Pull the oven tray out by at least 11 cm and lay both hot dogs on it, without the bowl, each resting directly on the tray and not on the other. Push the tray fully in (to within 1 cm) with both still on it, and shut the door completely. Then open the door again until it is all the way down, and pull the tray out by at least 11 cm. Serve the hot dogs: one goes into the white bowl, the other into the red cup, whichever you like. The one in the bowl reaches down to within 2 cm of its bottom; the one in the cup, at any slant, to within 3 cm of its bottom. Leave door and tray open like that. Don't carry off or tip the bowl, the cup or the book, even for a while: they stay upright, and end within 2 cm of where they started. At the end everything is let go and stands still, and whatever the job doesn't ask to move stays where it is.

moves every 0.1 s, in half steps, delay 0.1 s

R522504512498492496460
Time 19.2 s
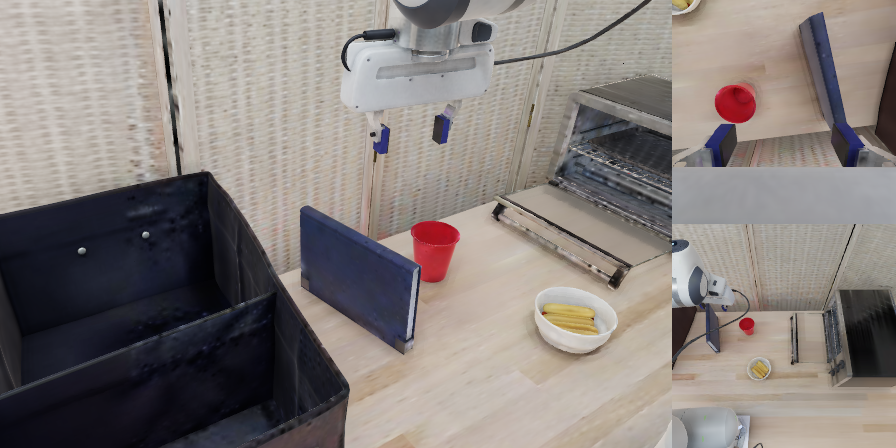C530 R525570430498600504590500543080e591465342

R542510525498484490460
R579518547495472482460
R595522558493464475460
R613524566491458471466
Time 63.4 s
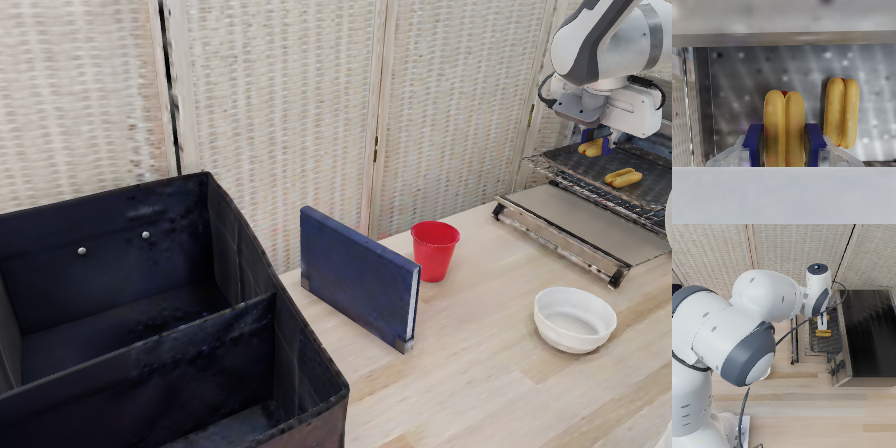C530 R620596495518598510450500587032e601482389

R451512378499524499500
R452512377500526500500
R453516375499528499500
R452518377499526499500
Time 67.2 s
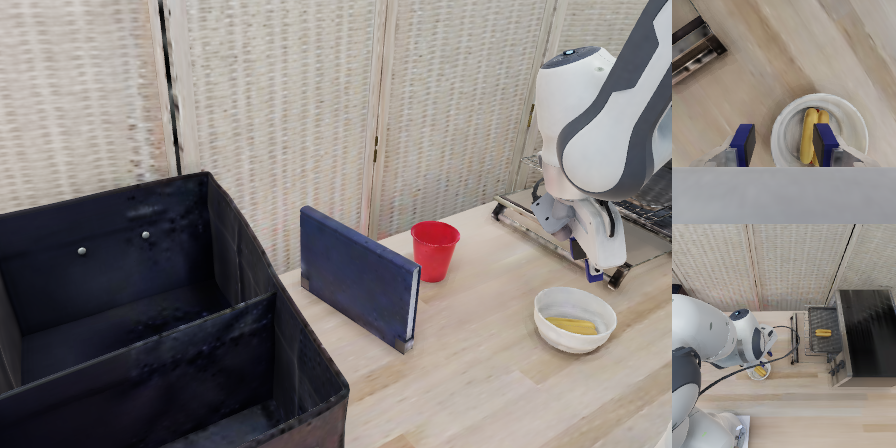C530 R593611426531595498500502600049e592467359

R557462613508468473500
R559462611510468471500
R559464611510470471500
R557466613511470472500
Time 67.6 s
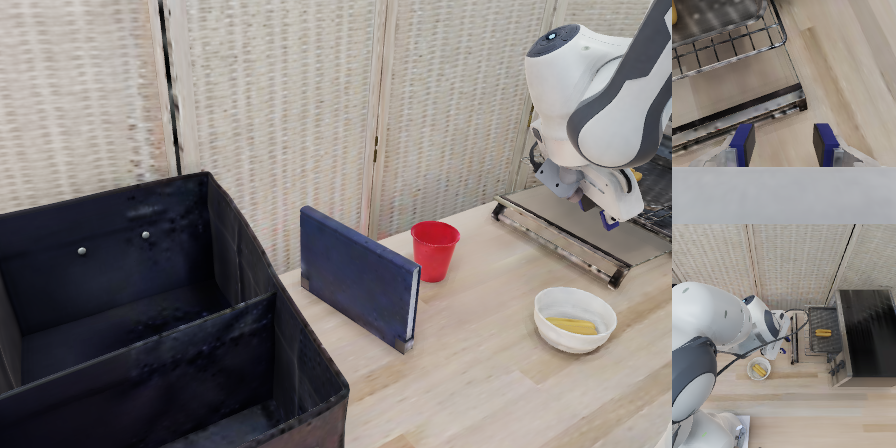C530 R605603449548587513476498597049e593469366

R556466609510470474500
R551466602509472475500
R540474581506478481500
R534478568506482484500
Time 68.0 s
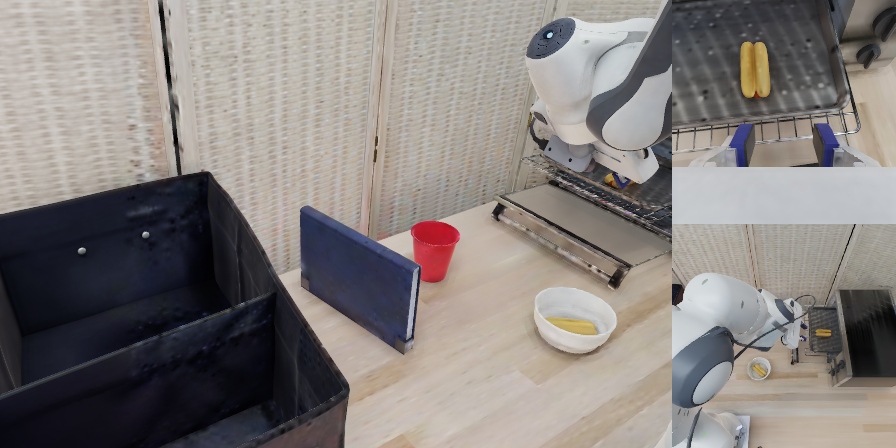C530 R615596471558576529457499590049e594472374

R522486544504488490500
R516490530504492493500
R505496512
R502500504
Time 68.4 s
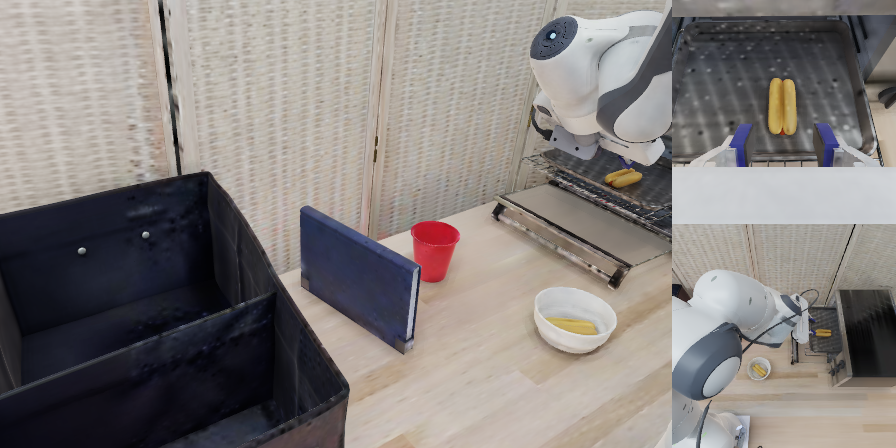C530 R620593479561571536449500586049e594474378

hold
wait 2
R516512512501500496500
R534524522504500493500
R535546523504500493500
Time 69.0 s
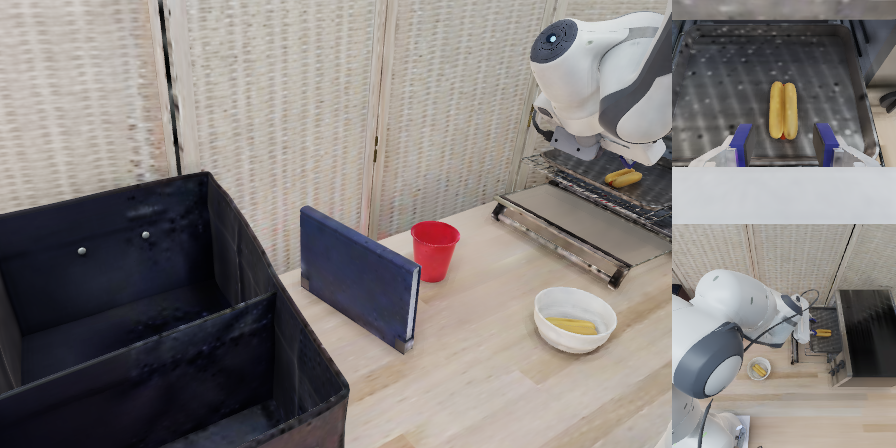C530 R622594480562569536449500586049e594475379

R521554516
R506544505
R502530504
R500512503
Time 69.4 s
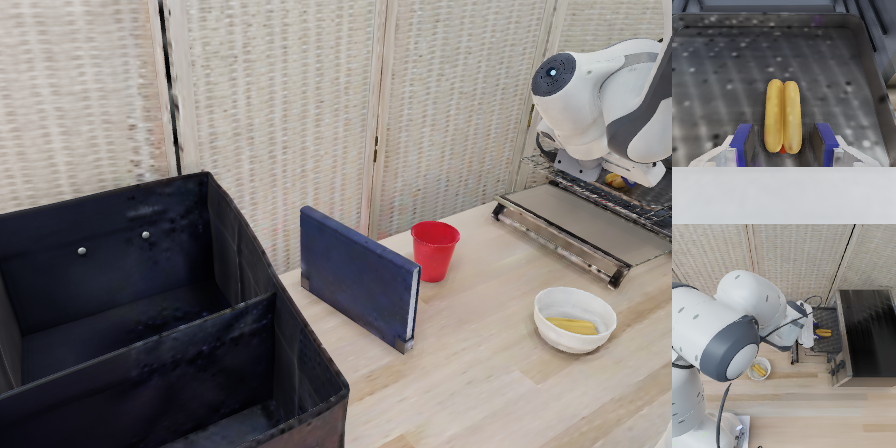C530 R626604483564568537449501586049e595480387

R500504503
R501498501501500499494
R500498500501500499494
R500500500501500499488
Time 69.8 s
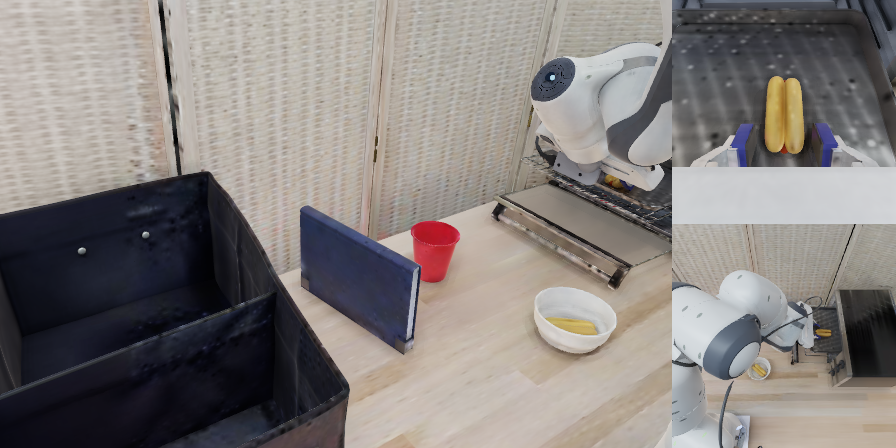C530 R626605483564567537449500586045e595481388

R500500500500500500488
R501500499500500500488
R500500500500500500488
R500500500500500500488
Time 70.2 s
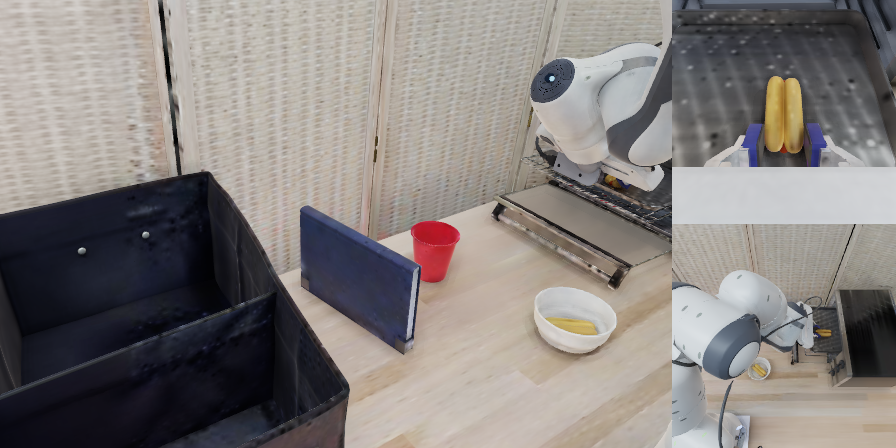C530 R626605483564567538449500586032e595481388

R500500500500500500488
R500500500500500500494
R500500500500500500494
R500500500500500500494
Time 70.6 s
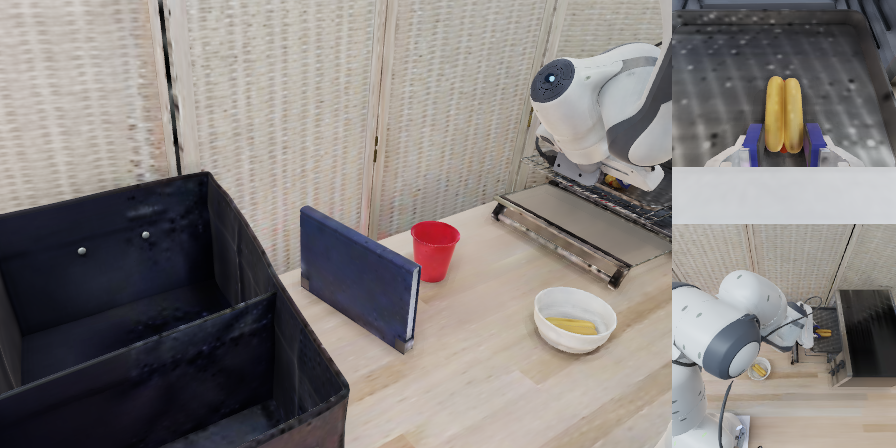C530 R626605483564567538449500586032e595481388

R500500500500500500504
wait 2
R500476500
R500450500
R488426492497500506500
R478422486495500509500
